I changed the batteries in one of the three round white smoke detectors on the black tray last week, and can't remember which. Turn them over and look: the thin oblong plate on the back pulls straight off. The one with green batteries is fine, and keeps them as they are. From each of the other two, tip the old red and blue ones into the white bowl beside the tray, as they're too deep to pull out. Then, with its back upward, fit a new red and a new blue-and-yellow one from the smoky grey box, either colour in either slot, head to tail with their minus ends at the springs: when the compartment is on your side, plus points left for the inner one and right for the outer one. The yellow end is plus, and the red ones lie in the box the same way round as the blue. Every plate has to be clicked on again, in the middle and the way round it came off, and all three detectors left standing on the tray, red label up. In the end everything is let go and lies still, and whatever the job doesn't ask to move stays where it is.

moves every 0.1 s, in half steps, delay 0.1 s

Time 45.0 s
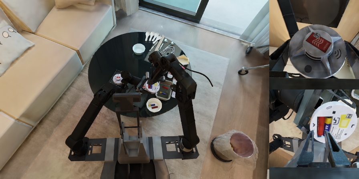C563 R525706363468595505595532500021 L531718361588484455547510588096

R502488501
R500496503
hold
hold
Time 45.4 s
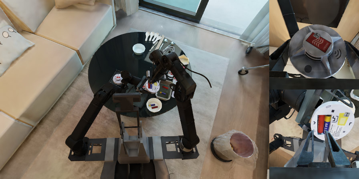C563 R525705363468595505595532500021 L531718361588484455547510588096

hold
hold
R518502507498512499540
R536506513496526499540
R574520526490552497531
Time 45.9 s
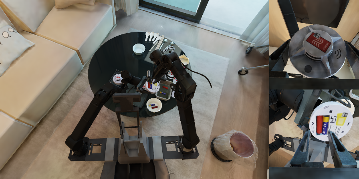C563 R528706365469595506595531492054 L531718361588484455547510588096

R601530534485572496512
R612554536482580493500
R607574532479580491500
R599594523479576488500
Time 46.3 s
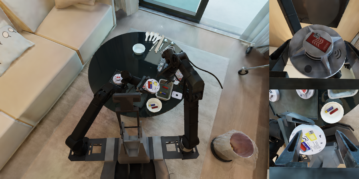C563 R548715372477597509577524441065 L531718361588484455547510588096

R591606521480572487500
R586616515479568488500
R584620513480568489500
R584620513483570489500
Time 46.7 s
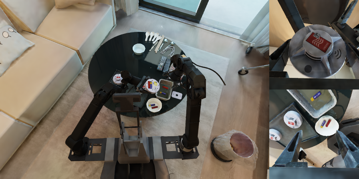C563 R565736377488599506538510408065 L531718361588484455547510588096

R582620512486570489500
R579622510489570491500
R575624509492568491500
R560616505493556492500
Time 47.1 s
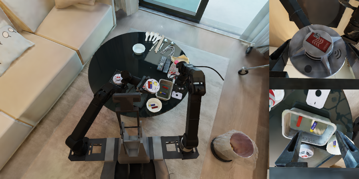C563 R581759380497600503488502401065 L531718361588484455547510588096

R547606502492542494500
R527574498495524496500
R512548497498510499500
R504520498
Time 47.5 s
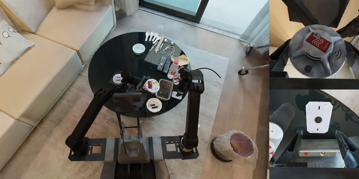C563 R587775380499600500469499405065 L531718361588484455547510588096

R500506500
hold
hold
R502510501
R502518501
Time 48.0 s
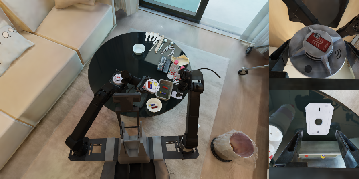C563 R587775381499600500469500405065 L531718361588484455547510588096

R503532500
R504544498500502497500
R502544497
R501538496
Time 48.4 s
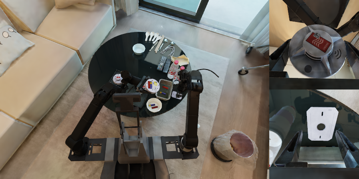C563 R588782381500600501468501405065 L531718361588484455547510588096

R498524499
R500516500
R500508500
R500508500
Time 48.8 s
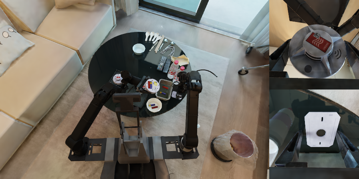C563 R588785381500600500468501405065 L531718361588484455547510588096

R500508500
R500508500
R498508499
R498508499
R500508500
R501508498
R500508500500500500460
R500508500500500500460
R498508499500500500460
R498508499500500500460
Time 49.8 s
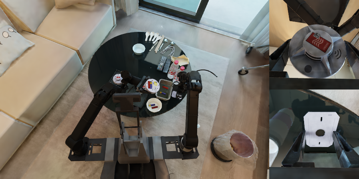C563 R588785381500600501468501405051 L531718361588484455547510588096

R498508499500500500460
R498508499
R498506499
R500506497
R501490496
R501474496497498500490
R501432486494494508490
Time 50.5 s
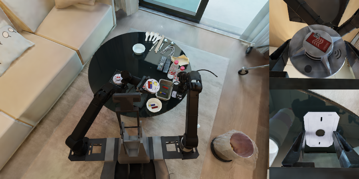C563 R588784380500600499468499405051 L531718361588484455547510588096

R502398481494492513490
R491370485499492514490
R475362480499490514490
R449364480498492512490
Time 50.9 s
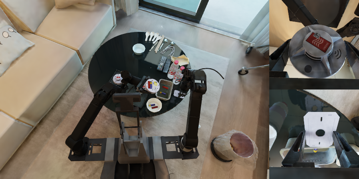C563 R586763374490599492474490404051 L531718361588484455547510588096

R430370485501494508490
R415376488505492509490
R415378488510492510490
R416376487513492513490
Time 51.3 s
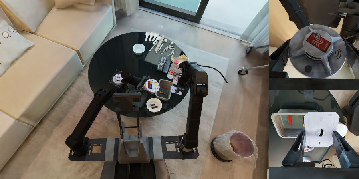C563 R571739371484598492479489403051 L531718361588484455547510588096

R416376484514490514490
R411382483516486515490
R404388482519484515490
R396406483518486512490
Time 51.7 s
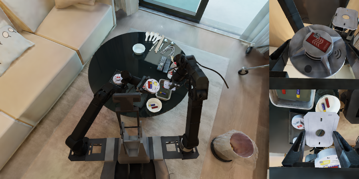C563 R554717367475597499487496401051 L531718361588484455547510588096

R387420484517486511490
R402456485512488507490
R422484489510492503490
R455508492
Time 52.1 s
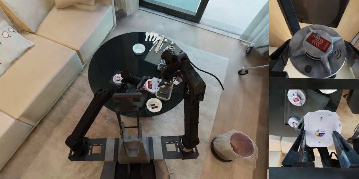C563 R535707364469595506494504400051 L531718361588484455547510588096

R478514495
R493510497
hold
hold
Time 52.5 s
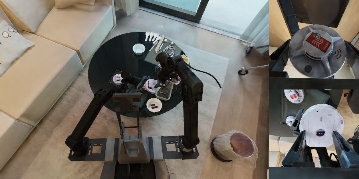C563 R532709364469595506495504400051 L531718361588484455547510588096

R500496500
R500496500
hold
hold
hold
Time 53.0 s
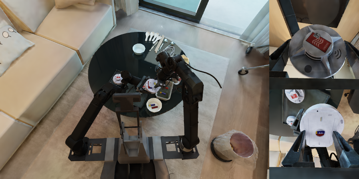C563 R532709364469595506494505400051 L531718361588484455547510588096

hold
R497502498
R493506497
R491508495
R491510495500496500490
R494508498
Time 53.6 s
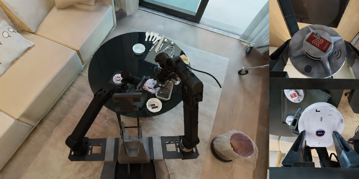C563 R531710363469595506495505400051 L531718361588484455547510588096

R496508499
R497514500
R497520498
R495526496
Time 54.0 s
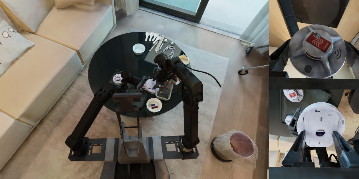C563 R530712363469595507495506400051 L531718361588484455546510588096

R495530496
R495528493 L501496498
R495526493 L501492498
R496520492 L502488497
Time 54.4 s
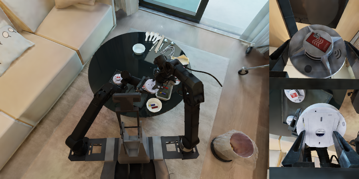C563 R530715364468594509494508400051 L530720362588484456546511588096

R498516493 L502488497
R498516493 L502488497
R498516493 L501490498
R498516493 L501490498
R497516495 L501490498
R497516495495498496490 L501492498
R497518495495498496490 L501494498
R497518495494498498490 L501494498
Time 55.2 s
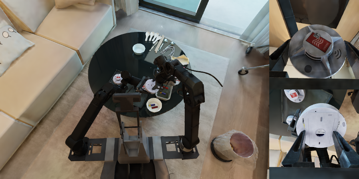C563 R530714364468594510493508401051 L530719362588484455547511588096

R497518495494496498490 L503496500
R498520496494498498490 L502496501
R499514494495498496490 L502496501
R501510496495496496490
R501500496494496498490
R501490498494498498490
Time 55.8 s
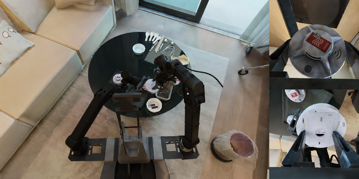C563 R530713363468594510494508401051 L531717361588484455547510588096

R502492501 L497508500
R500496503 L496514502
L498520503
R502506501 L496520502
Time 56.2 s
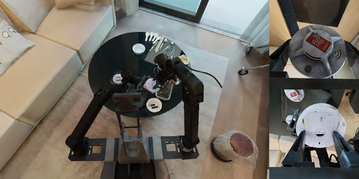C563 R530711363469595508495506400051 L531716361588483455547509588096

R500506500 L496518502
R500506500 L498516503
R500504500 L498512503
L499510502
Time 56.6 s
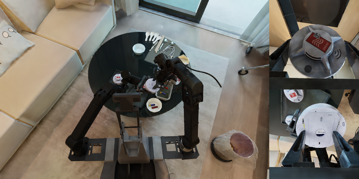C563 R530711363470595507495506400051 L531716361588483455547509588096

L499506502
L499504502
L499504502
R500500500500498500519
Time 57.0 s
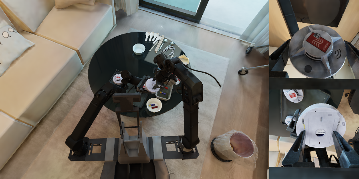C563 R530712363470595507495506400051 L531716361588483455547509588096

R500500500500498500519
R500500500500500500515
hold
hold
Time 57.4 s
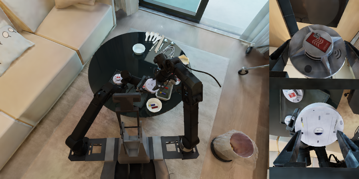C563 R530711363470595506495505400068 L531718362588484456546510588096

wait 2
R501496498
R504490498
R520476501500504500500 L500498500
R533464503501508498500 L499498502497500500490
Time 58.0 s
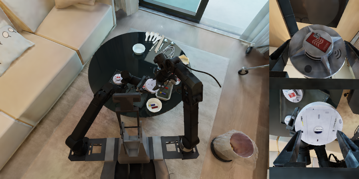C563 R531710362470595506495504400068 L531718362588484456546510588096

R564470516502518497500 L496502512481492508490
R589480523502528497500 L494510521464484512490
R586490520501528496500 L484518533441472519490
R565496511501520496500 L476522540428464522490
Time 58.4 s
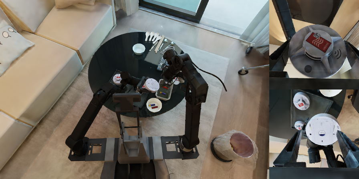C563 R546706367474596512478506403068 L530719365593482469535535587096

R530500504500510497500 L469528539423462523490
R510498500 L468530536420462520490
L469532532419460515490
L468532531420456510490
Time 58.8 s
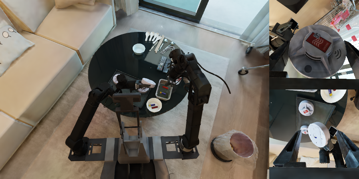C563 R549706367475596512475506403068 L525725374599488507505582557096

L469534526423454503490
L470532522424454498490
L471532517428452491490
L468530518430446488490
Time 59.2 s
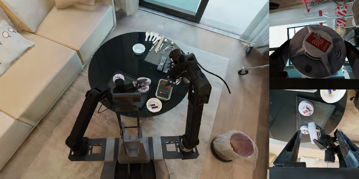C563 R549706367475596512476506403068 L518733381589503545495600504096

L466532517437444480490
L466530514440442475490
L462534513447440470490
L461532510451438466490
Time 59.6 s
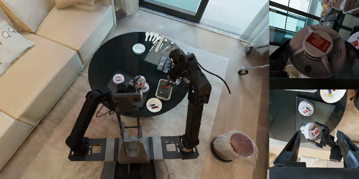C563 R549706367475596512476506403068 L510740385563517576521590462096

L458538507456436459490
L457544506460436458490
L456552503465436454490
L455560502466434453490
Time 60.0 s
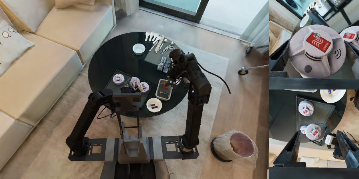C563 R549706367475596512476506403068 L499748387529528592567563460096

L458562505473434448490
L458562505477434448490
L458564507483434448490
L458566507487434446490
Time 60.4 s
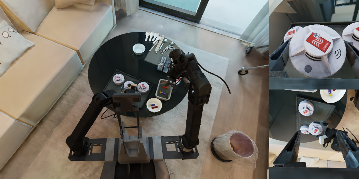C563 R549706367475596512476506403068 L489761388496540591597524494096

L465566508493446458490
L471566507495458471490
L482558506498476483490
L491550505501492496490
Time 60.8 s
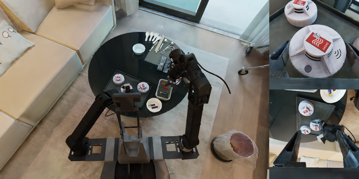C563 R549706367475596512476506403068 L483774388480547586597501522096

L495534503
L498520503
L499506504
L499502504
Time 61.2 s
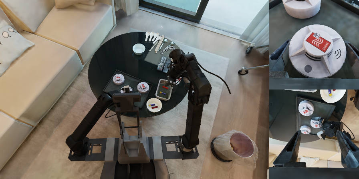C563 R549706367475596512476506403068 L483779388479547586597500523096

L498500503
L498500503
hold
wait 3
L500500500500500500514
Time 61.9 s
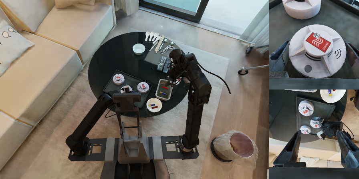C563 R549706367475596512476506403068 L483779389479547586597500524096

L500500500500500500505
hold
hold
hold
